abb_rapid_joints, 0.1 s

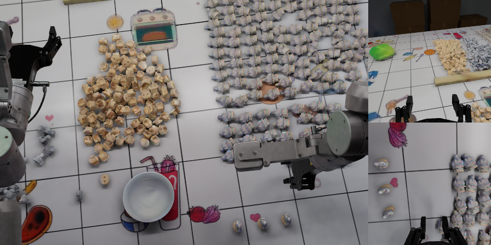R joints 76 61 -111 -120 32 48 29, 281 -188 48, 4 18 -98, 100 -5 3, 29. L joints 0 14 1 -102 -10 28 -4, 563 247 148, 95 -11 -29, -12 -99 -4, 70. Camera 126 27 874, 31 -4 -95, -13 -99 0
T_ROB_R: MoveAbsJ [76.0,60.7,-110.8,-119.8,32.1,48.3,28.9], vmax, fine, tool0;
T_ROB_R: g_MoveTo 28.5;
T_ROB_L: MoveAbsJ [0.0,13.5,0.9,-101.7,-10.4,28.1,-4.1], vmax, fine, tool0;
T_ROB_L: g_MoveTo 70.0;

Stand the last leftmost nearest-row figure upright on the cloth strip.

T_ROB_R: MoveAbsJ [76.2,54.5,-109.9,-117.6,33.8,55.8,28.7], vmax, fine, tool0;
T_ROB_R: g_MoveTo 27.8;
